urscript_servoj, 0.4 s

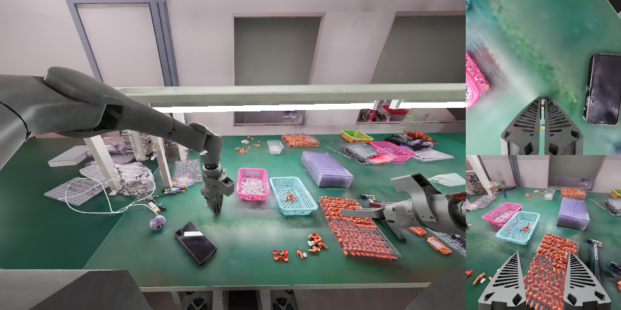R joints -129 -42 57 -137 51 -65 22, 166 -420 131, 71 18 -68, 25 -97 0, 118. L joints -19 26 129 -88 -25 12 -56, 265 101 14, -1 -2 -100, -78 62 -1, 8. Base. Camera -242 24 570, 88 0 -47, 0 -100 -1
servoj([-2.2555, -0.7379, 0.9896, -2.3939, 0.8950, -1.1268, 0.3904]) # right
rq_move(3) # right
servoj([-0.3322, 0.4494, 2.2574, -1.5341, -0.4329, 0.2103, -0.9852]) # left
rq_move(238) # left
set_base([0.000, 0.000, 0.0000])

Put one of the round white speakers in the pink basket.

servoj([-0.3873, 0.4666, 2.2277, -1.5629, -0.4798, 0.2534, -1.0144]) # left
rq_move(243) # left
set_base([0.000, 0.000, 0.0003])
